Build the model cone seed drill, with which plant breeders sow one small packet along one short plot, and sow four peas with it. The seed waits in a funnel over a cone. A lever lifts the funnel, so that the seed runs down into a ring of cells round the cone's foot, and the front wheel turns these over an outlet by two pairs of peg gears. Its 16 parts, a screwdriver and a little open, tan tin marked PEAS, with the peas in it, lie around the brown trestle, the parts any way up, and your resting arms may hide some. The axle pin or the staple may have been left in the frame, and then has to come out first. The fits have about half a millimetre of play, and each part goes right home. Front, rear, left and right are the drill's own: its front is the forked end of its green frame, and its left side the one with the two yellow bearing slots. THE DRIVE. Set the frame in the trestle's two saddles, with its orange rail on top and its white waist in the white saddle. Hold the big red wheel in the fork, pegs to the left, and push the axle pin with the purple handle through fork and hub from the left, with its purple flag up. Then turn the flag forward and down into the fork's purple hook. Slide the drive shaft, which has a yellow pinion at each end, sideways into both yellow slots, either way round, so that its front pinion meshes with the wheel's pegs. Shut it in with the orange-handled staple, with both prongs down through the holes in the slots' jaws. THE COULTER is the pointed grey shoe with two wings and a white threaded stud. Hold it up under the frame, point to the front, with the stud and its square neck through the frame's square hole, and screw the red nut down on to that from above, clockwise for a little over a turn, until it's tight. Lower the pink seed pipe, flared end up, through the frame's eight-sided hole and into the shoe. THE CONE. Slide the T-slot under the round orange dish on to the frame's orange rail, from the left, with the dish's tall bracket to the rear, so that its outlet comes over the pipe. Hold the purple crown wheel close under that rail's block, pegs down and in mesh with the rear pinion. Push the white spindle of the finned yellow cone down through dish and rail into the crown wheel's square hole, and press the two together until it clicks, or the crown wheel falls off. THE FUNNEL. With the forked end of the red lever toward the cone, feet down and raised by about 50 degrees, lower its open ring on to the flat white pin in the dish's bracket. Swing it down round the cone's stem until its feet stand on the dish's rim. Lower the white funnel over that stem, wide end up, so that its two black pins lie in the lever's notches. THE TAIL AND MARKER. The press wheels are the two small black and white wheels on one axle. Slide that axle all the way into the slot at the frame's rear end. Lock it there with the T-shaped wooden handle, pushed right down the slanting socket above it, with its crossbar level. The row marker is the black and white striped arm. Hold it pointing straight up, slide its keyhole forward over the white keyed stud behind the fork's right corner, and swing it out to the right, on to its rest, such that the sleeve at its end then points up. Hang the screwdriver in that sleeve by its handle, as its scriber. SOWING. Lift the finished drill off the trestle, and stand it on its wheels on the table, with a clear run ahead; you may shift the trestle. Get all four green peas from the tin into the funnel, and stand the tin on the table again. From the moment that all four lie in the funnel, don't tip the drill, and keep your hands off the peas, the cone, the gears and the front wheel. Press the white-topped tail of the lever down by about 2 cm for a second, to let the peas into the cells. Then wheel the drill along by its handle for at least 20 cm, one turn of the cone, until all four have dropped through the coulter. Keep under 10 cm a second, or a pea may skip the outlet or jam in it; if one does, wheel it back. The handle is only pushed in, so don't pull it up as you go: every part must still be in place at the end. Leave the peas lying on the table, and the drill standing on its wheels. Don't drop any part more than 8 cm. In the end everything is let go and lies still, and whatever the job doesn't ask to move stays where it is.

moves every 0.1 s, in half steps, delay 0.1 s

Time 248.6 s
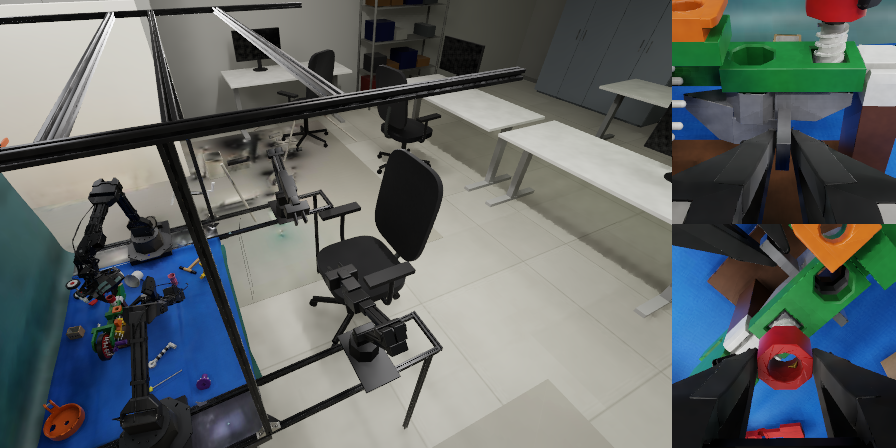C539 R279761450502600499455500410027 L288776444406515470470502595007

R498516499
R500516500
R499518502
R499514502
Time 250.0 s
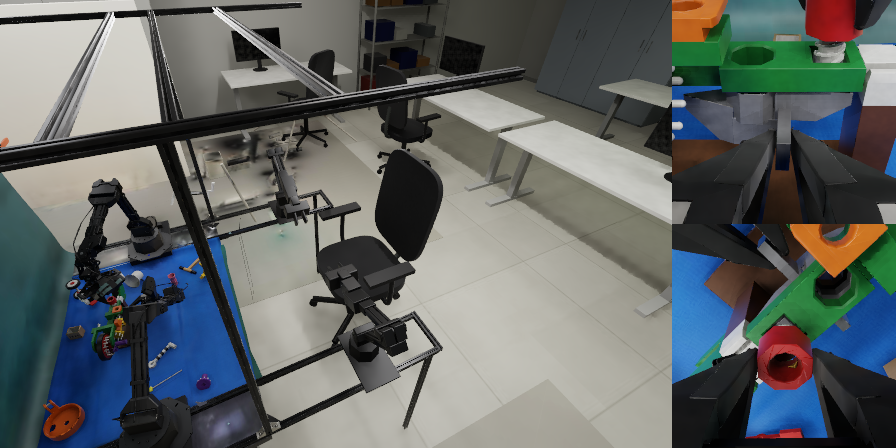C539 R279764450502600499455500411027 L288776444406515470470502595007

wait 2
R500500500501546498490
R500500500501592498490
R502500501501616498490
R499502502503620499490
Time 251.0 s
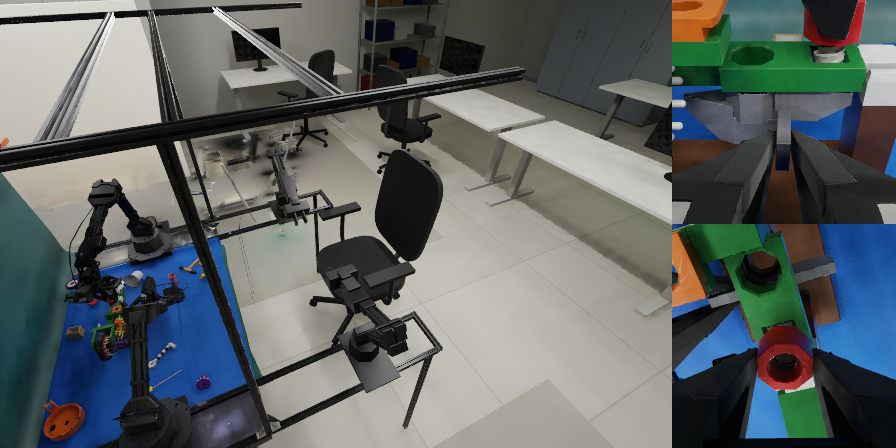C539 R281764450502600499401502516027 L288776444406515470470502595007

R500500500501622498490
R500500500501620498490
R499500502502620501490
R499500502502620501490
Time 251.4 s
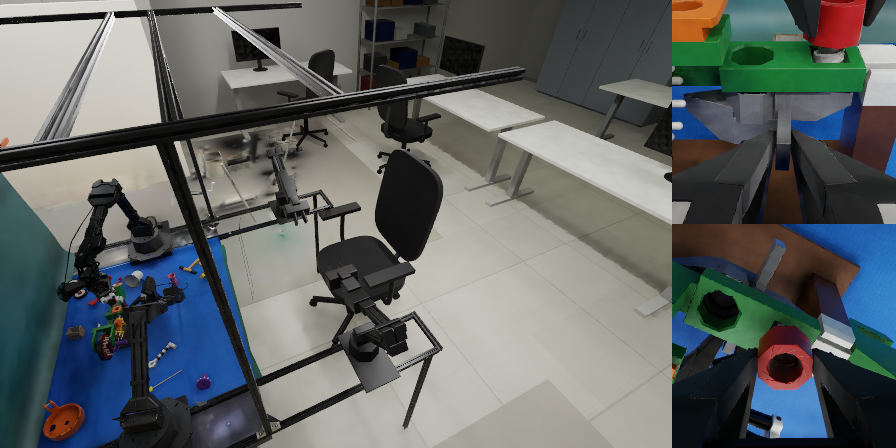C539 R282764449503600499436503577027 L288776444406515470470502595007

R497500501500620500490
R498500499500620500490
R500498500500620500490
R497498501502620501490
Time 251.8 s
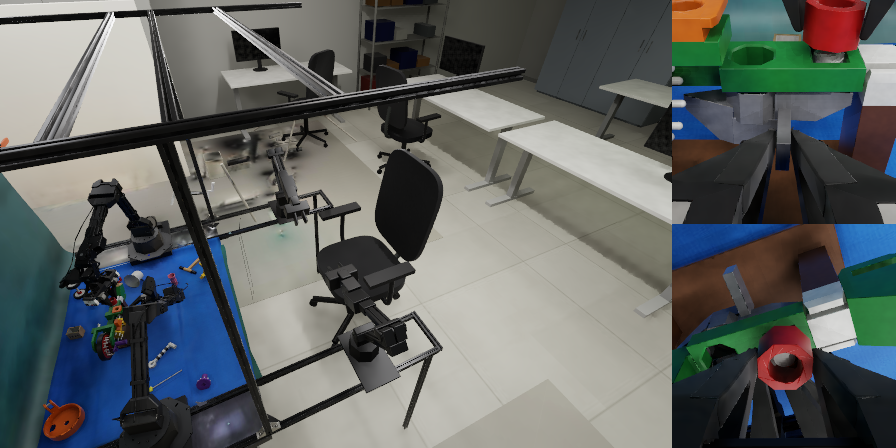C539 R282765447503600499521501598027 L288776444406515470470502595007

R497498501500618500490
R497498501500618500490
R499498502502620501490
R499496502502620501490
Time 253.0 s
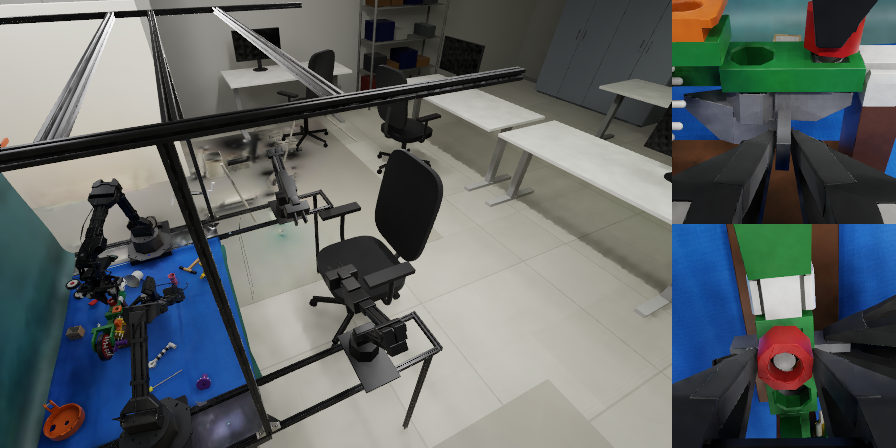C539 R280765447502600498597498523027 L288775444406515470470502595007

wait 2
R499496502
R499498502500500500516
R500496500500500500516
R500498500500500500513
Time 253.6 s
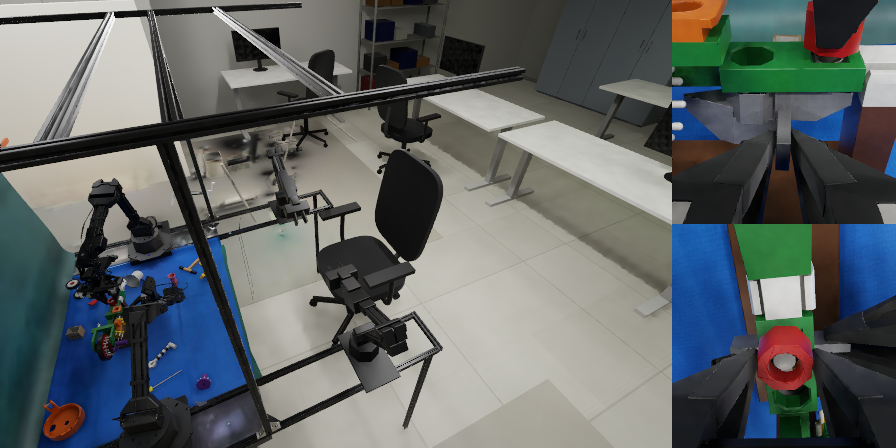C539 R279765447502600498597499523034 L288775444406515470470502595007

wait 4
R502500496
R504502495
R502502496500454500500
R502502496500410500500
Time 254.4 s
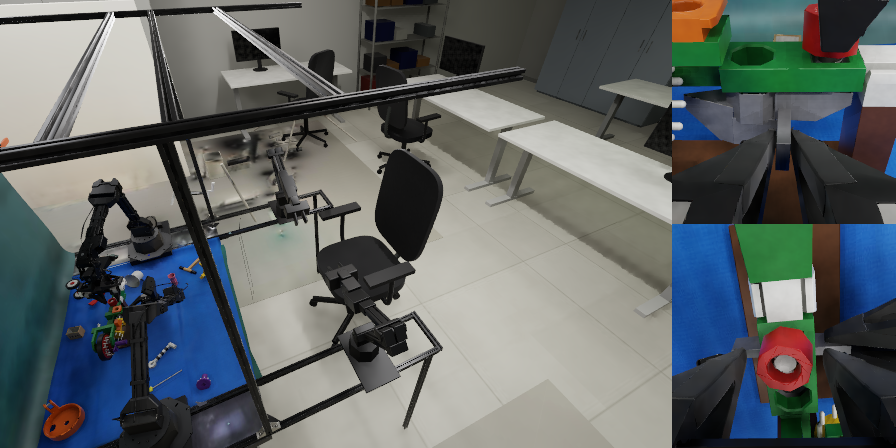C539 R279765447501600499596499527041 L288775444406515470470502595007

R502502496497386501500
R502502496497382501500
R502502496499382502500
R501502498499382502500
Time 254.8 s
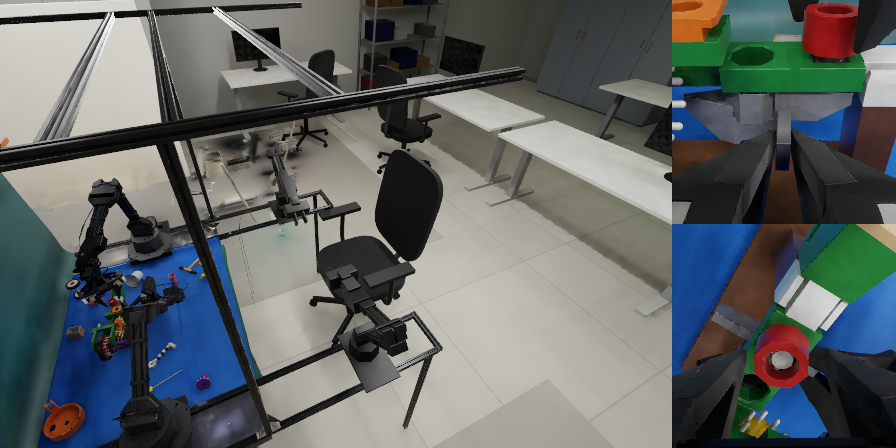C539 R281765447502600498555500583041 L288775444406515470470502595007

R499502497499382502500
R500502496499380502500
R500502496499380502500
R500502496499382502500
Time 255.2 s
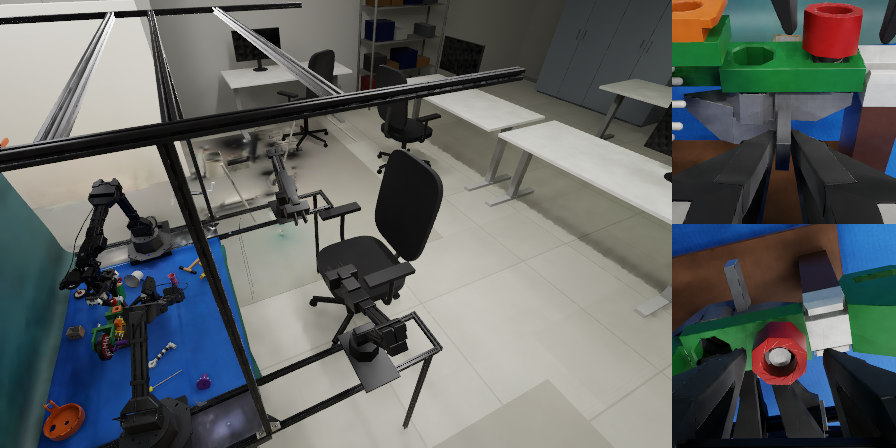C539 R282765449502600499471502596041 L288775444406515470470502595007

R499502493497382501500
R501504494497382501500
R501504494497382501500
R501504494497380501500
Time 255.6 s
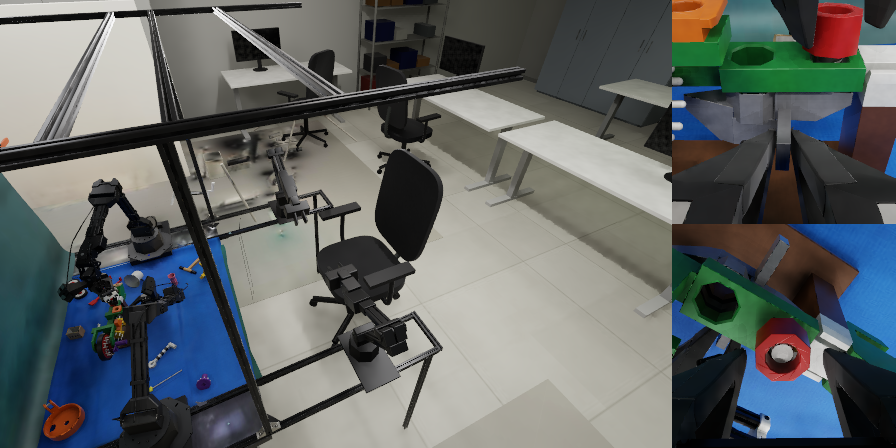C539 R282765450502600499417502556041 L288775444406515470470502595007

R501504494499380502500
R499504493499382502500
R499504493499382502500
R502504492497382501500
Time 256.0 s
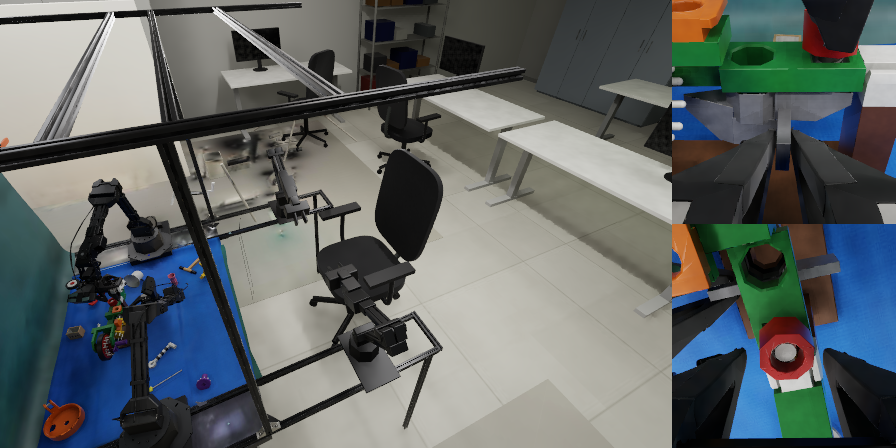C539 R281765451502600500402502481041 L288775444406515470470502595007

R502506492497382501500
R503506493499382502500
R503506495499382502500
R504506495500382500500
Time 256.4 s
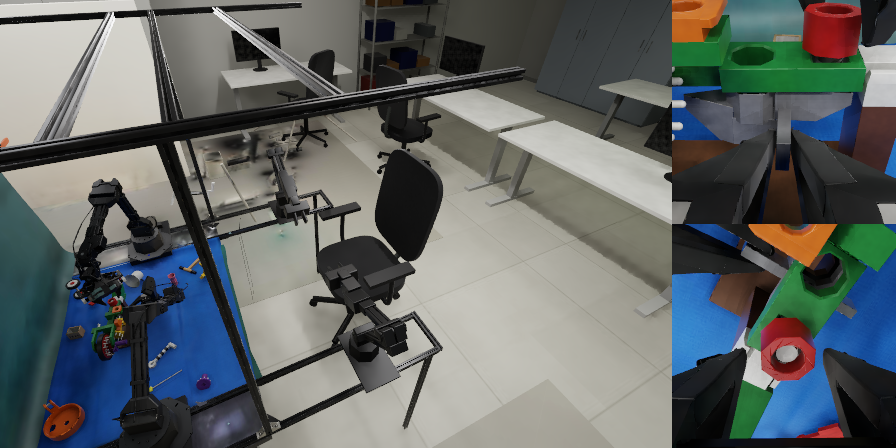C539 R278765451501600499452500412041 L288775444406515470470502595007

R504506495500382500500
R506506496500380500500
R506506496500426500460
R506506496501470498460
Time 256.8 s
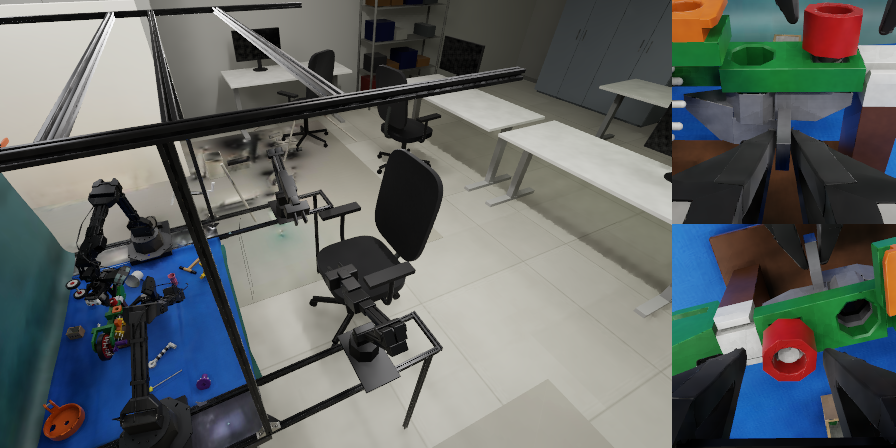C539 R278765450501600499513499401035 L288775444406515470470502595007

R505506498501492498473
R505506498501496498473
R505506498501498498473
R506506501
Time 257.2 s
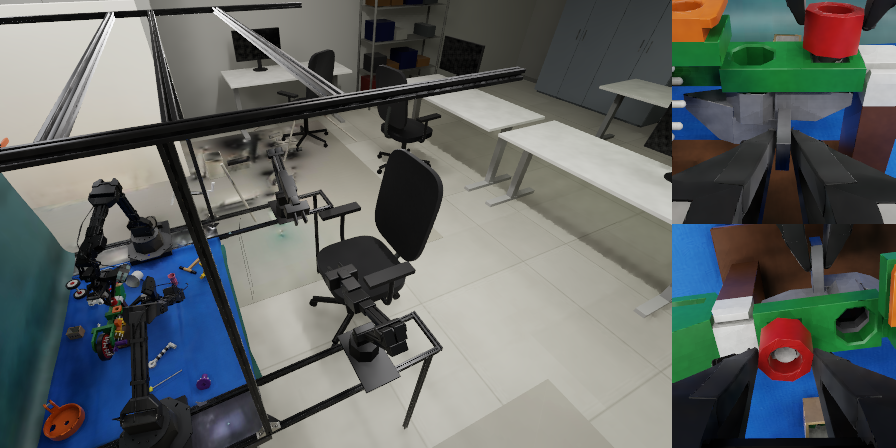C539 R278765449501600498521498402028 L288776444406515470470502595007

R504506500
R504506500
R504504500
R504504500
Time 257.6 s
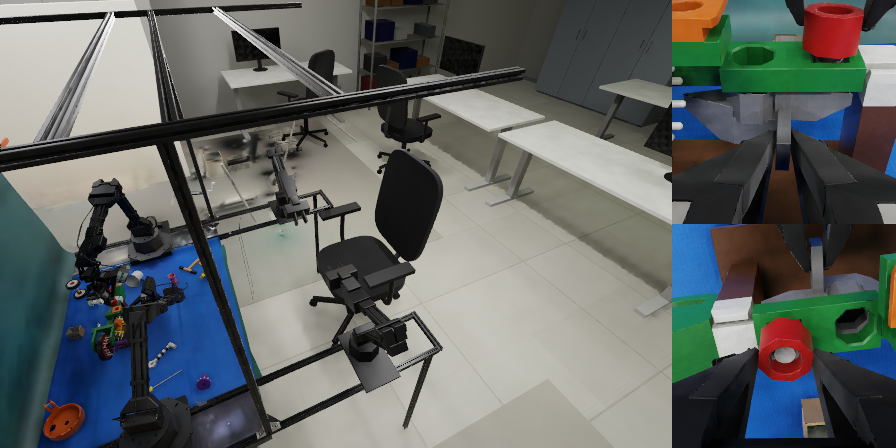C539 R278765449501600498521498402028 L288776444406515470470502595007

R504504500
R504504500
R504502500
R504502502
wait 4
R502502501503546499490
R502502501503592499490
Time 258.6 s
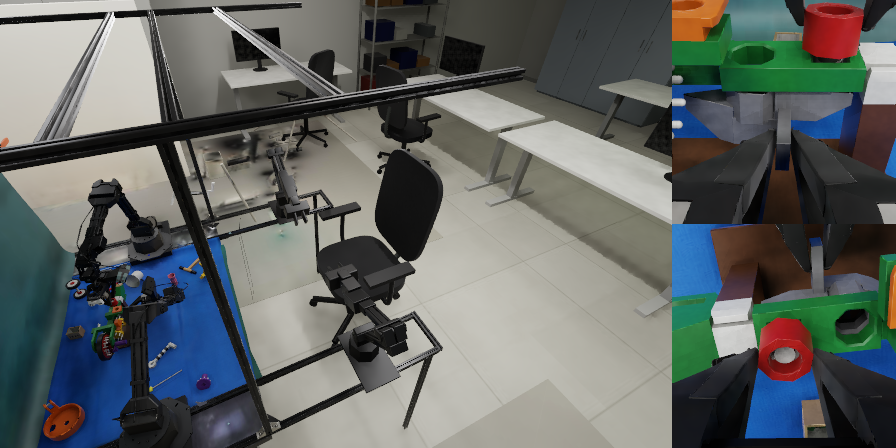C539 R278765449501600499512499401028 L289776444406515470470502595007

R502504501503616499490
R504502500501618498490
R503504499501618498490
R504504497501618498490
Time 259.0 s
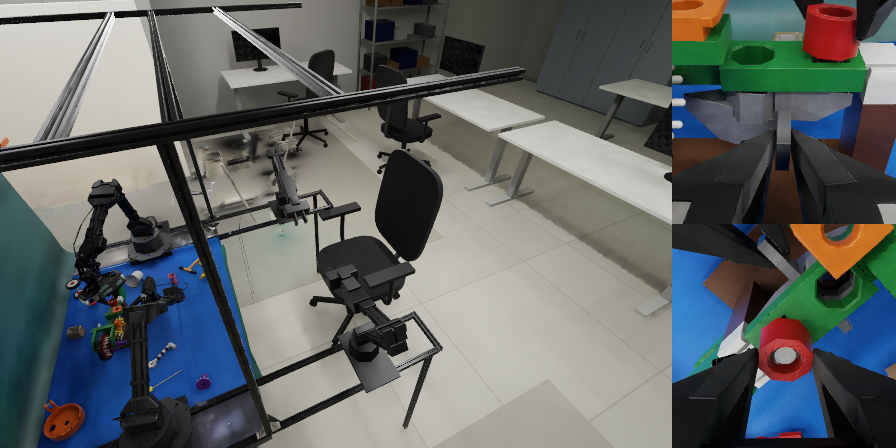C539 R279765451502600500447501415028 L289776444406515470470502595007

R502502496500618500490
R502504496500620500490
R500502496500620500490
R500504496500618500490
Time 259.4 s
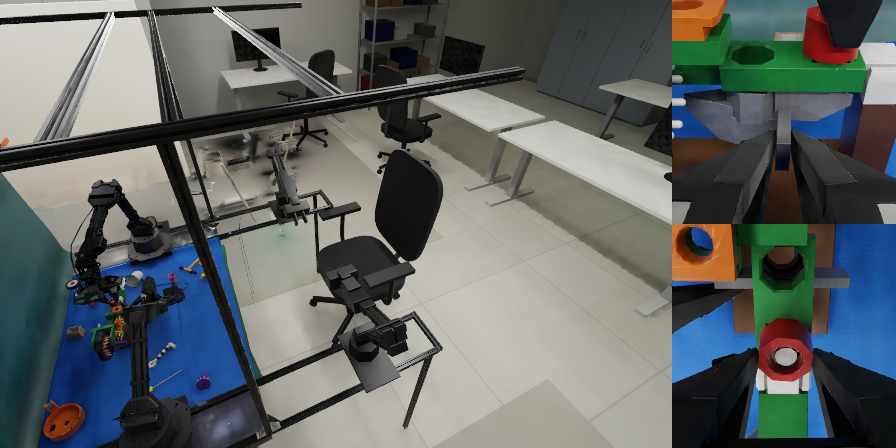C539 R281765451502600500401502488028 L289776444406515470470502595007

R497502496500618500490
R497504496500620500490
R497504496500620500490
R495504497500620500490
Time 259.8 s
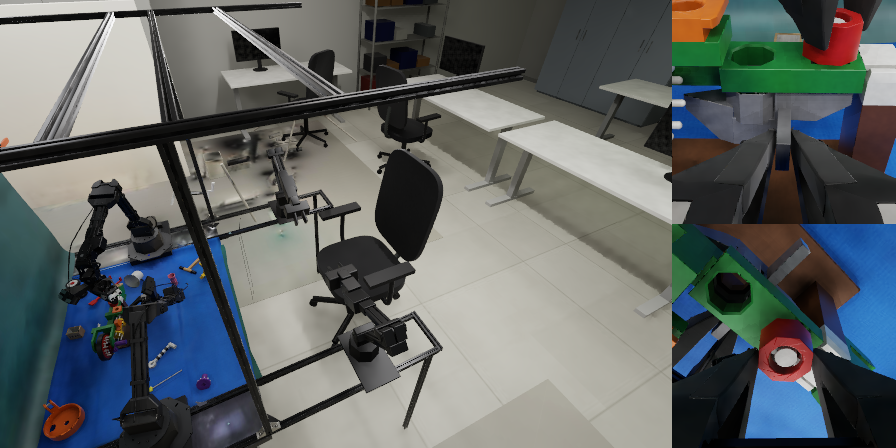C539 R283765449503600500421503561028 L288776444406515470470501595007

R495504497502620501490
R495504497502620501490
R494506499501574503490
R493506501499528502490
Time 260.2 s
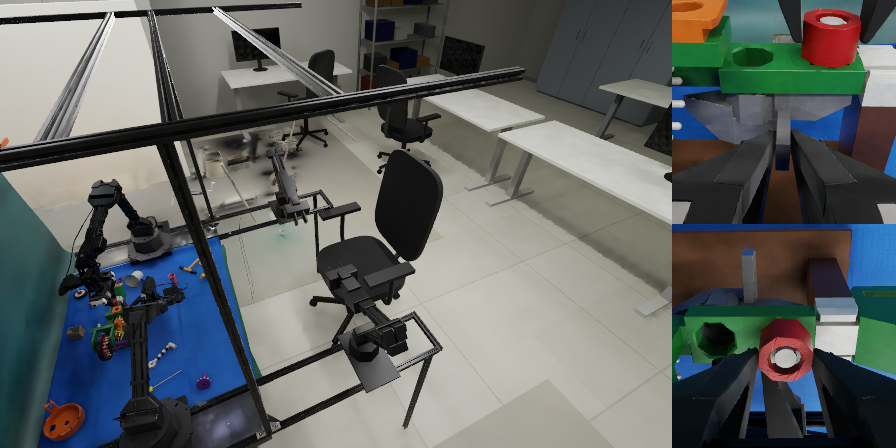C539 R283765448504600499479502598028 L288776444406515470470501595007

R493506501499506502490
R493504501
R493504501
R493506501
R493506501
R493506501
R493504501
R493506501
R493506501
R493506501
R493504501
R493506501
R493506501501546503490
R493504501501590503490
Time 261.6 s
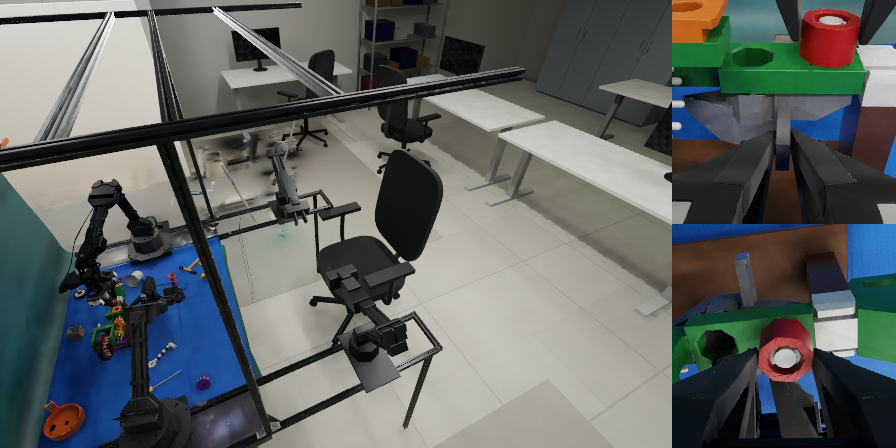C539 R283765448504600499485502599028 L288776444406515470470501595007

R493504501501568503490
R493504501501526503490
R492504503
R492504503
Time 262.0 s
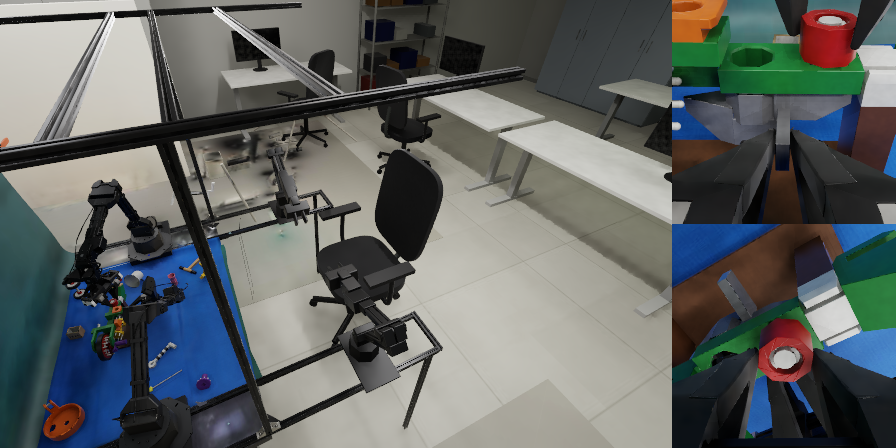C539 R282766447503600498519501598027 L288776444406515470470501595007

R492504503
R492504503
R492504503
R492504503
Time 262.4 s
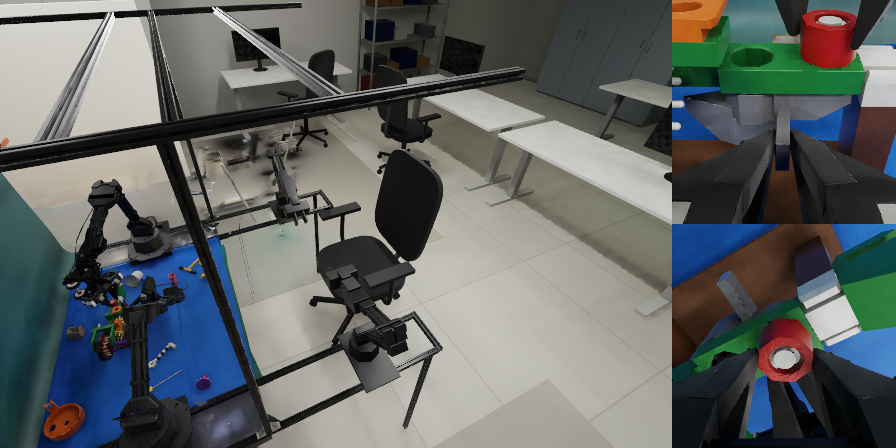C539 R282766447503600498519501598027 L288776444406515470470501595007

R492504503
R492504503
R492504503
R493504501
R493504501
R495502502
R495504502
R495504502501544503490
R495502502502588501490
R493504501502568501490
R493504501502528501490
R495504502501506503490
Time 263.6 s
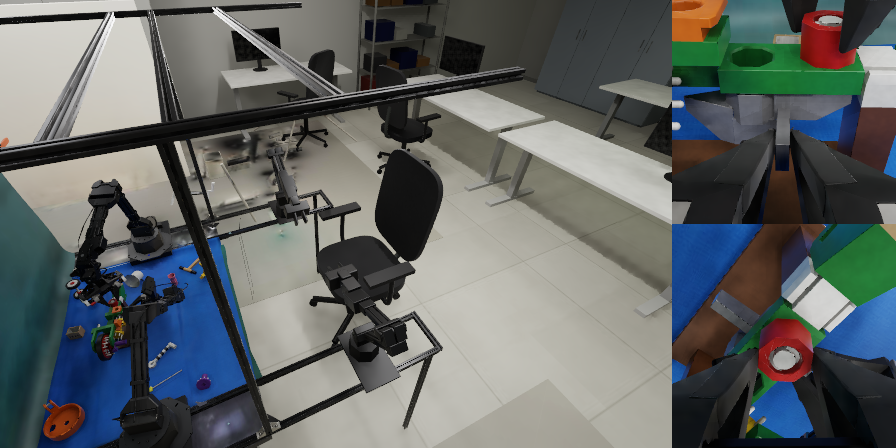C539 R282766446503600498553500584027 L288776444406515470470501595007

R492502503
R492502503
R494504504
R494504504
R494504504
R492504503
R492504503
R492504503
R492504503
R492504503
R492504503502546501490
R492504503502590501490
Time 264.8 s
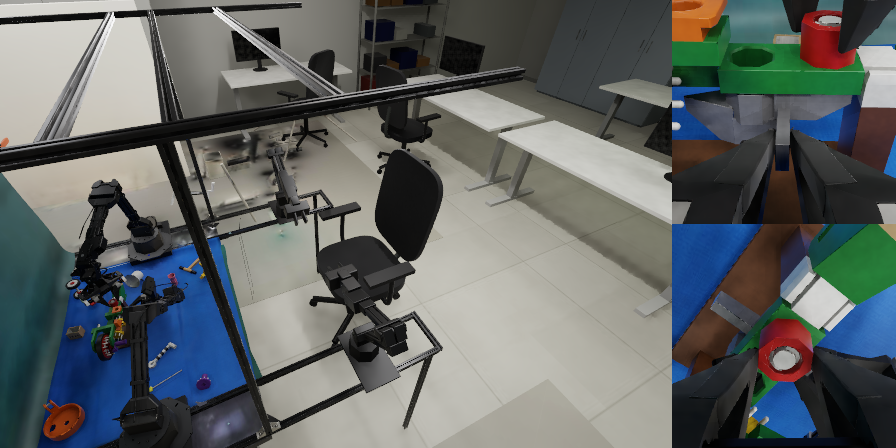C539 R282766446503600498558500582027 L288776444406515470470501595007

R492504503502568501490
R492502503502530501490
R492504503502510501490
R492502503502508501490
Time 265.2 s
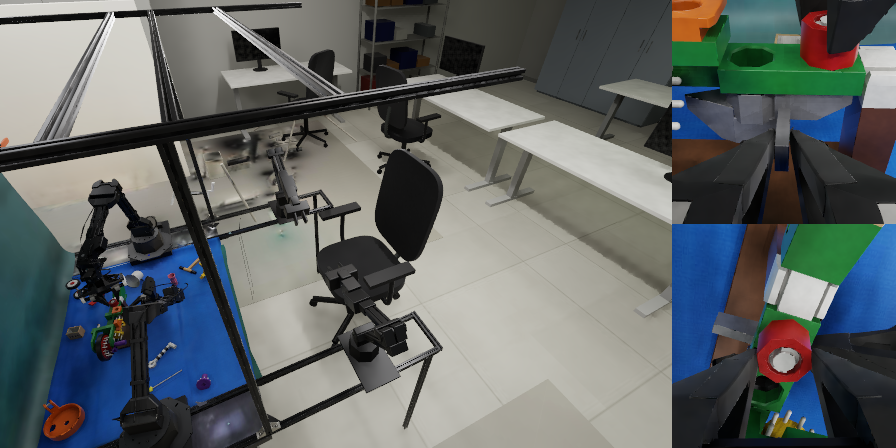C539 R281766446502600498580499560027 L288776443406515470470501595007

R492502503502506501490
R491504505502506501490
R492502503
R492502503
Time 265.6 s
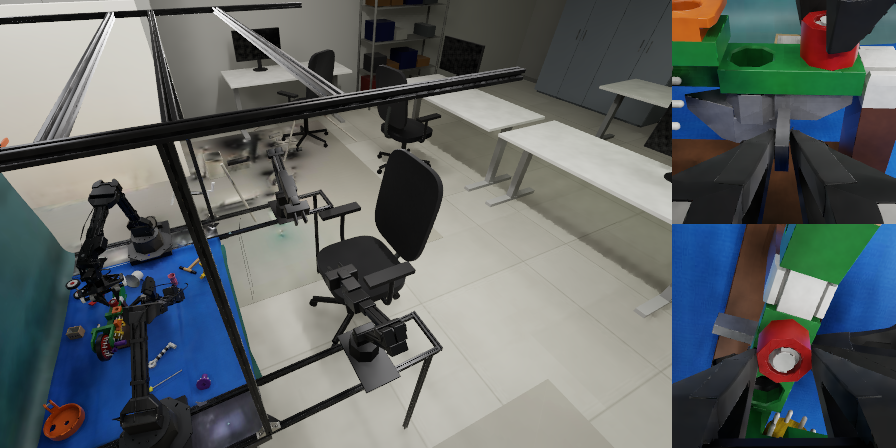C539 R281766446502600498581499559027 L288776443406515470470501595007

R492504503
R492502503
R492502503
R492502503
R492504503
R492502503
R492502503
R492502503502504501516
R492502503502504501516
R492502503501502503513
R492498498
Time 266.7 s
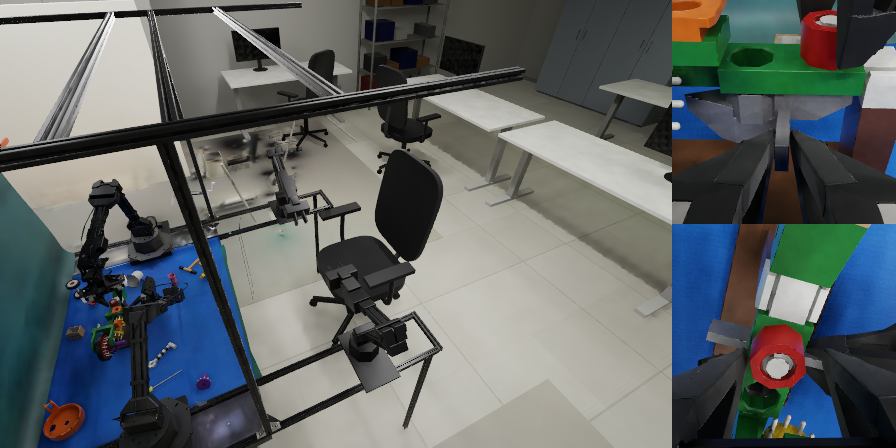C539 R282767447503600499582498557041 L288776443406515470470501595007

R492496498
R495496497
R495496497
R499494497
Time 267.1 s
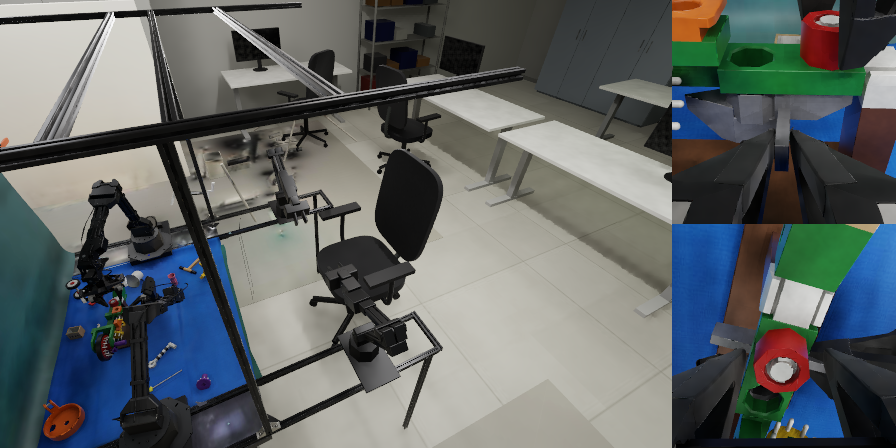C539 R281767447502600499582499557042 L288776443406515470470501595007

R503492499
R503492499498466499500
R504494497498434499500
R504494497498416499500
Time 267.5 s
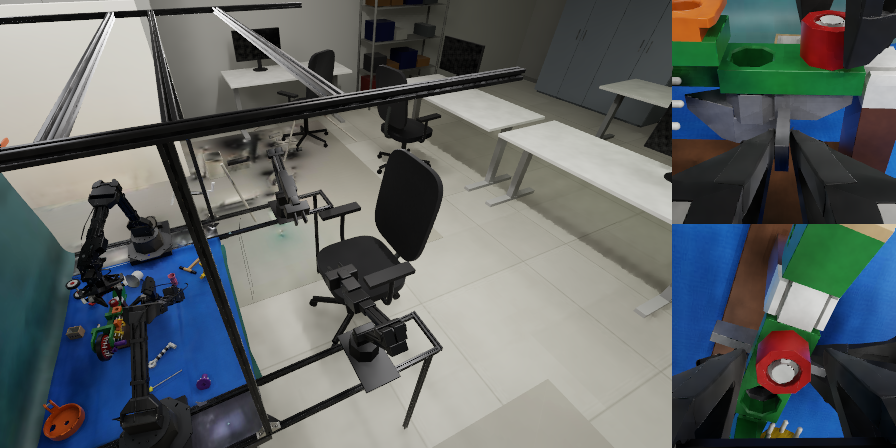C539 R281767447502600499574499567042 L288776443406515470470501595007

R502492496496414500500
R502492496496414500500
R502494496497414501500
R502494496497448501460
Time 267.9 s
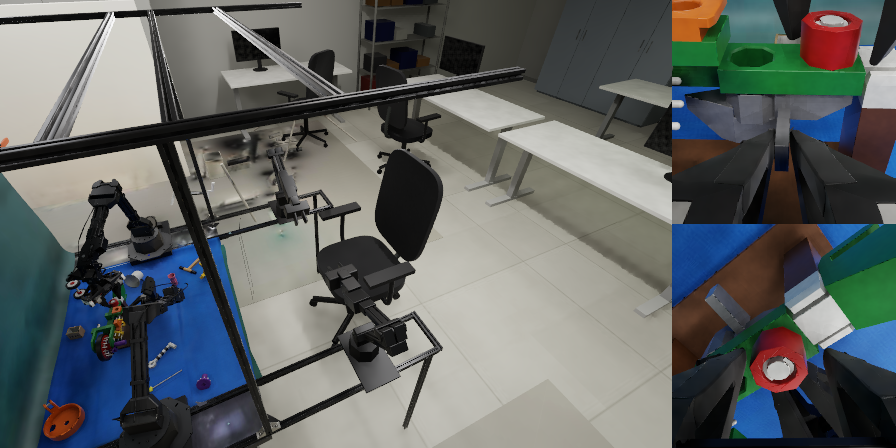C539 R282767448502600499520500598042 L288776443406515470470501595007

R500492496498480499460
R501492498498494499473
R501494498500496500474
R503494499500496500474
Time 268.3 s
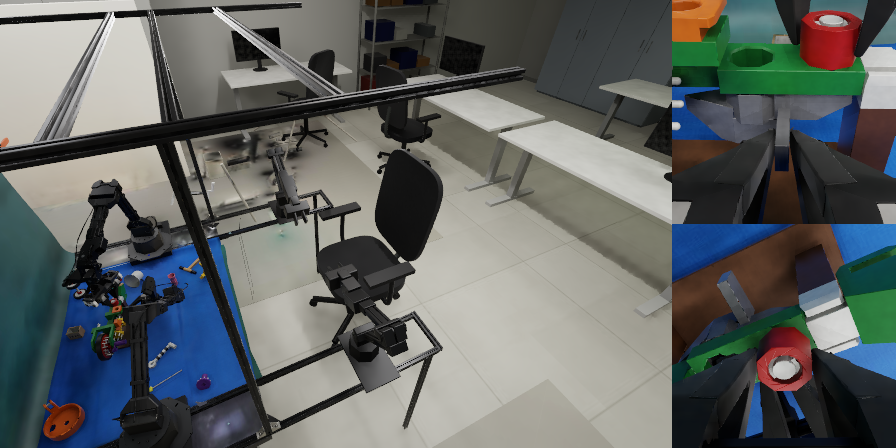C539 R282767448502600499512501599027 L288776444406515470470501595007

R503494499
R503494499
R501494498
R501496498
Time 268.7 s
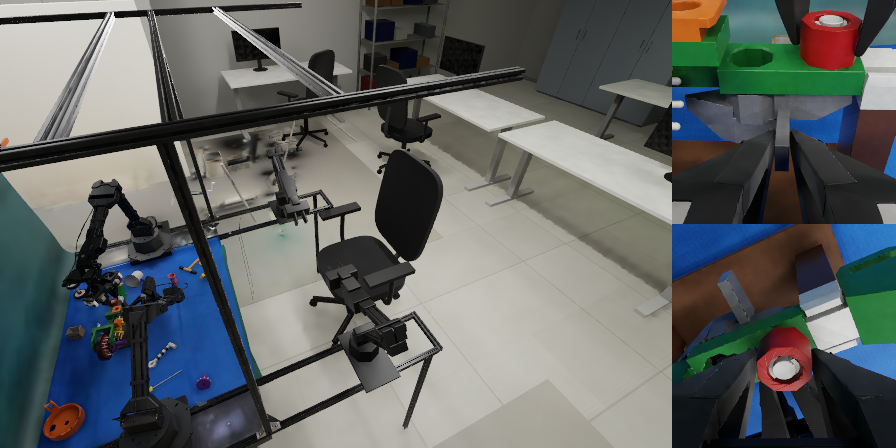C539 R282766448503600499511501599027 L288775444406514470470501595007

hold
hold
R501498498498522499490
R501498498498544499490
R501500498498562499490
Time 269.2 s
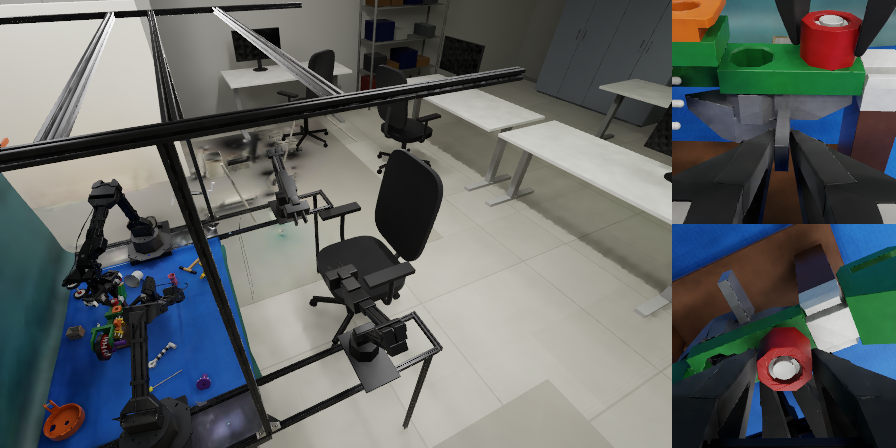C539 R283766448502600499518500598027 L288775444406514470470501595007

R498500499498568499490
R496500498498548499490
R496500498498526499490
R496500498498514499490
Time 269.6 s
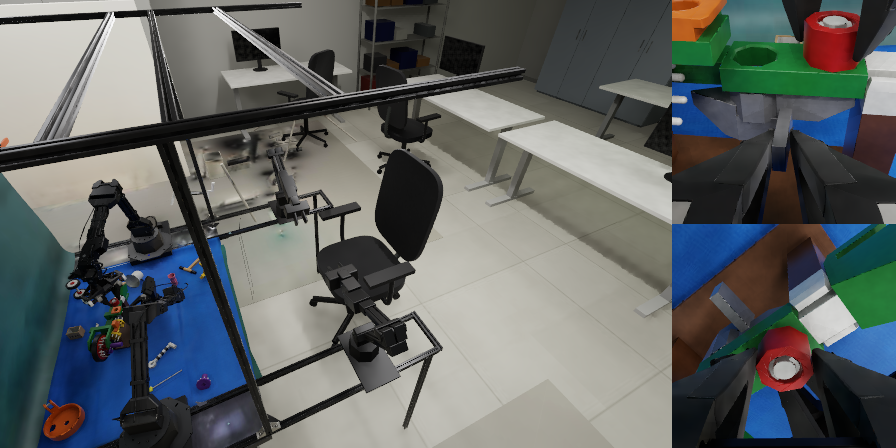C539 R283766447501600499541500591029 L288775443406514470470501595007

R496500498498512499490
R496500498498512499490
R496500498498510499490
R496500498498508499490
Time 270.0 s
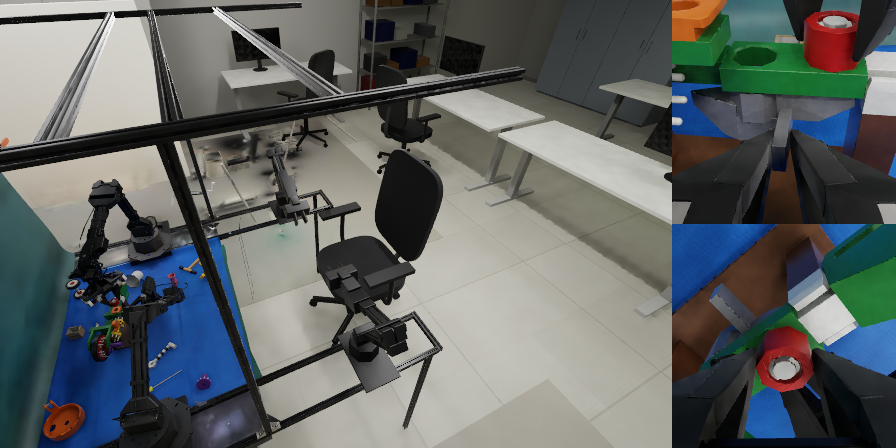C539 R282766447501600499543500590029 L288775443406514470470501595007

R496500498498506499490
hold
hold
hold
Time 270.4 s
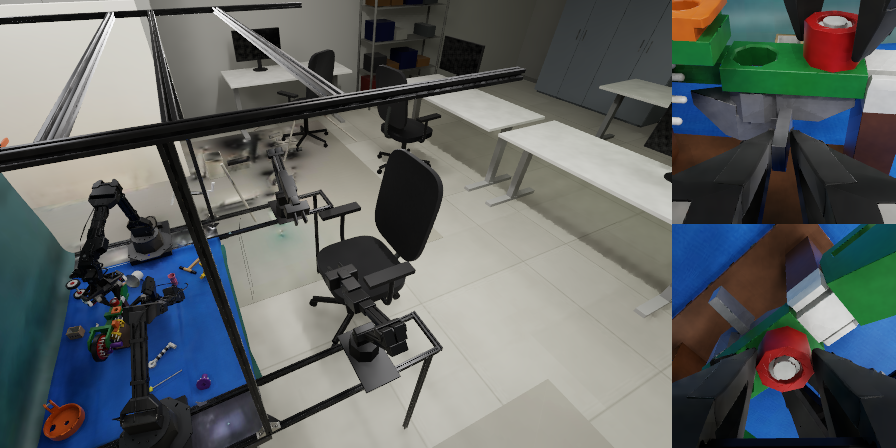C539 R282767447501600499546500589029 L288776443406515470470502595007

hold
R496496498
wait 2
R498498499500522500490
R498500499501544498490
R498500499500558500490
R496500498500560500490
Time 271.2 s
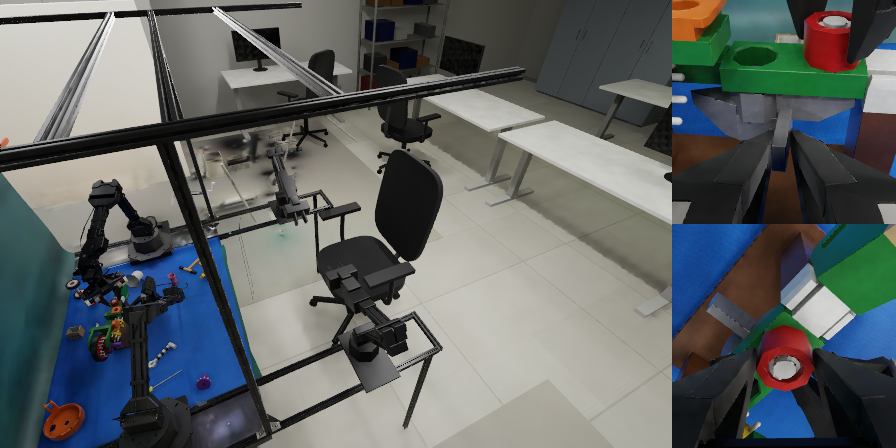C539 R282766447502600499566499575029 L288776443406515470470502595007

R496500498500534500490
R498500499500510500490
hold
hold
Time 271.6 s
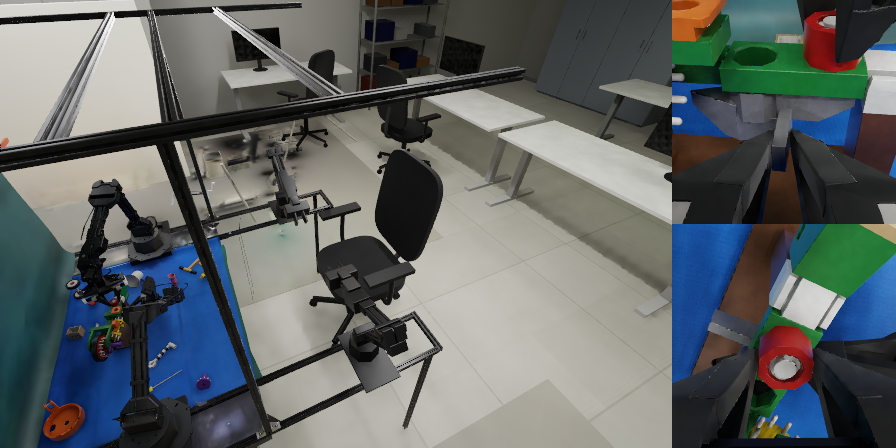C539 R282766447503600499577499563028 L288776443406515470469502595007

hold
R498500499499496502515 L500500500500500500519
R498500499499496502515 L502500501500500500519
R498500499499496502512 L500500500500500500514
R506504505
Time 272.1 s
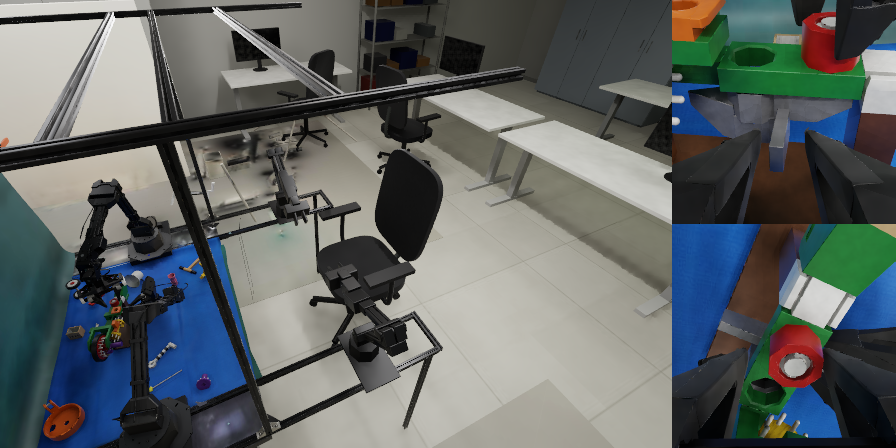C539 R280766446502600497578500563040 L288776444406515470470501595024

R508504506
R508504506
R506504505
R506492510504498500500 L514496502
